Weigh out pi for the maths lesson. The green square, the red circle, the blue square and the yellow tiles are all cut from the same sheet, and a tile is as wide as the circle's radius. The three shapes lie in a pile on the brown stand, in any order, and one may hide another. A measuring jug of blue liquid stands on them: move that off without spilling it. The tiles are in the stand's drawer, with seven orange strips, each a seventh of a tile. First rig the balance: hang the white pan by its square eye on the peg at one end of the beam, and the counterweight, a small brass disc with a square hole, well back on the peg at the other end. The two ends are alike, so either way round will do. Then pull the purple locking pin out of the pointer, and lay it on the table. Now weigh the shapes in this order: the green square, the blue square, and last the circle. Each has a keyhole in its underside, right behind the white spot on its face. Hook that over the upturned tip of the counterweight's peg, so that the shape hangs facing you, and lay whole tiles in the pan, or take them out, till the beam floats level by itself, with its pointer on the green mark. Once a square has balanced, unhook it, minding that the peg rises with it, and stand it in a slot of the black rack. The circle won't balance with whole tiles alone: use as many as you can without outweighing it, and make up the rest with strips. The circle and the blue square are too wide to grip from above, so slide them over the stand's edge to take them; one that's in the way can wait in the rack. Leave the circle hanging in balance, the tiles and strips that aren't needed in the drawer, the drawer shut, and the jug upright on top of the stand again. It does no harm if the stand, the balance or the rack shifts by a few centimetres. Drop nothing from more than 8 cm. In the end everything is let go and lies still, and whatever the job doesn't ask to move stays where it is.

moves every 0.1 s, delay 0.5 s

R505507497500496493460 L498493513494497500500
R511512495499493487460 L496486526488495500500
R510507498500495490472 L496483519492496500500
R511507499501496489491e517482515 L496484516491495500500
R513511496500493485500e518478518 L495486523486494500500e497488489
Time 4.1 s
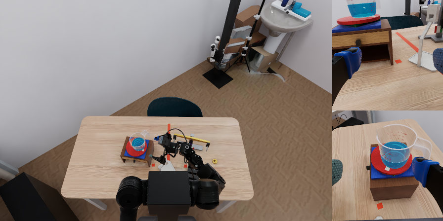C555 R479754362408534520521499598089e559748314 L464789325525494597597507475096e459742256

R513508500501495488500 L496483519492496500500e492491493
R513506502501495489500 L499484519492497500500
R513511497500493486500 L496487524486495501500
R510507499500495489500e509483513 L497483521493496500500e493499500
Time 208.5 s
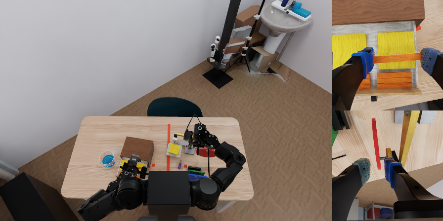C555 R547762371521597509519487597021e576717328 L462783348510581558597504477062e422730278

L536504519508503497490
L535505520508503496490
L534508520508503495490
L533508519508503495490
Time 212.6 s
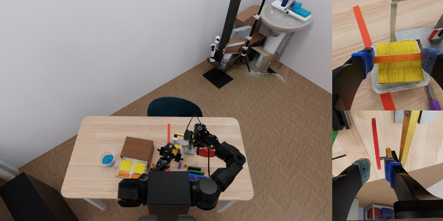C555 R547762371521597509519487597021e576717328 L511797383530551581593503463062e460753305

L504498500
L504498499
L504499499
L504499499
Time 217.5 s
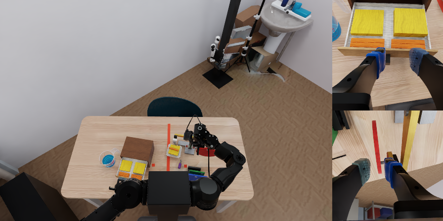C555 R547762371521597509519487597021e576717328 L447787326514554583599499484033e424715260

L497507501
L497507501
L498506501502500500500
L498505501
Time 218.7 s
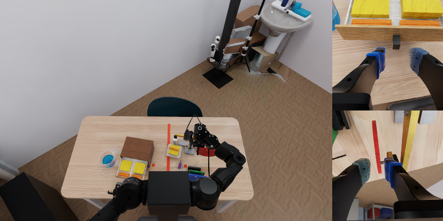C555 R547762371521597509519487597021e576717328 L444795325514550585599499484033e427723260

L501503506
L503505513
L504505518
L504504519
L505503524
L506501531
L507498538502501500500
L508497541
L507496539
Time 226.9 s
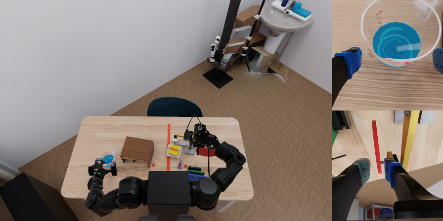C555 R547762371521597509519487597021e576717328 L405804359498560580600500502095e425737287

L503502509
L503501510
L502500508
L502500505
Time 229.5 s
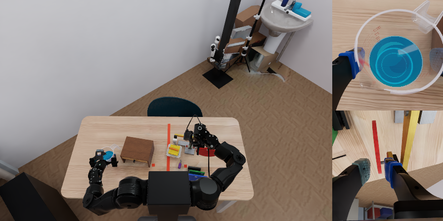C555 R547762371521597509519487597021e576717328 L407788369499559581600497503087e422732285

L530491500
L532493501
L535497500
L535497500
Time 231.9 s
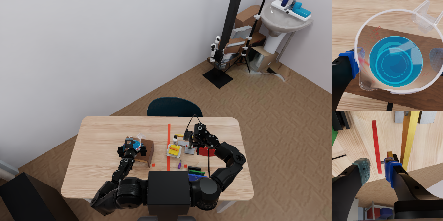C555 R547762371521597509519487597021e576717328 L451775377498558581600498504087e428740287

L500500500499501500514
L500500500499500500509
L499500500500500501508
hold
hold
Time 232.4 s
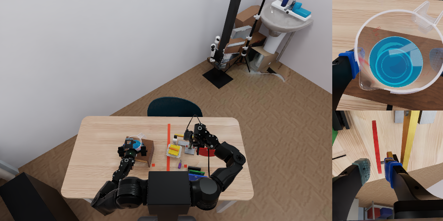C555 R547762371521597509519487597021e576717328 L451775377498557582600498503087e428740288

hold
L499499496
L499498492
L499499489
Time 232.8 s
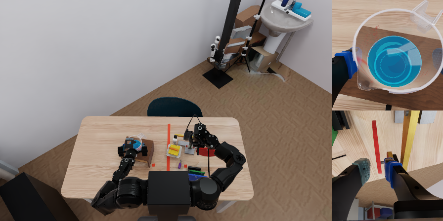C555 R547762371521597509519487597021e576717328 L451776377499558582600498503095e428740288

L498500488
L498500487500499499500
L499500487e502500486
L499500482e502498482
L500501479
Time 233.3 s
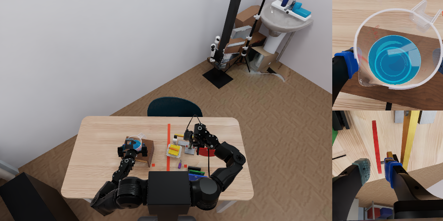C555 R547762371521597509519487597021e576717328 L451775376499557582600499502095e428740286

L501502478
L500502486
L499501489
L499500490
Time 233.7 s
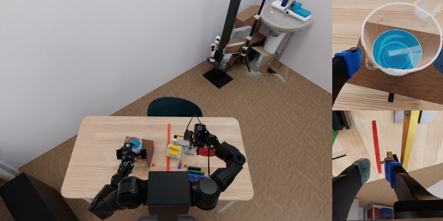C555 R547762371521597509519487597021e576717328 L450773370498556583600498504095e427738281

L499500489e504499488
L499501490e505500487
L501501490
L501501489
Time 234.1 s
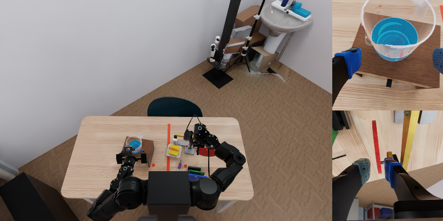C555 R547762371521597509519487597021e576717328 L451774366499557582600498503095e427736276

L500500490
L500501494
L500501497
hold
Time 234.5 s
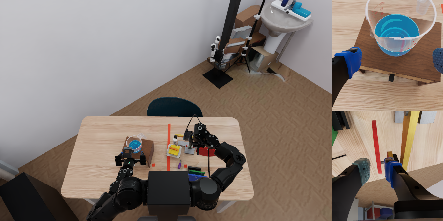C555 R547762371521597509519487597021e576717328 L451773362498557582600499503095e428735273

hold
hold
hold
hold
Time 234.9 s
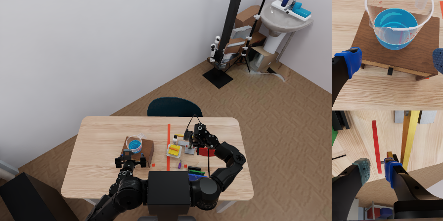C555 R547762371521597509519487597021e576717328 L451773360498557582600498504095e428735271

hold
hold
hold
hold
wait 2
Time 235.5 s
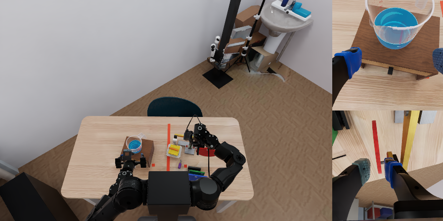C555 R547762371521597509519487597021e576717328 L451773360498557582600498504095e428734271

hold
hold
hold
hold
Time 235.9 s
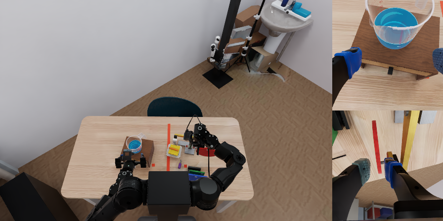C555 R547762371521597509519487597021e576717328 L451773360498557582600498504095e428734271

done
